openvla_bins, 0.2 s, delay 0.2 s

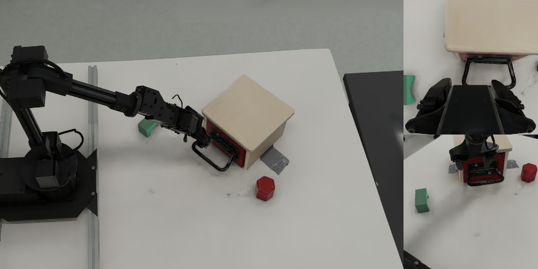R -12 -3 1108, 31 19 93, 73 58 -36, 55. Camera 1043, 0 -54 -84

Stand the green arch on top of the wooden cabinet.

105 111 148 107 111 135 255
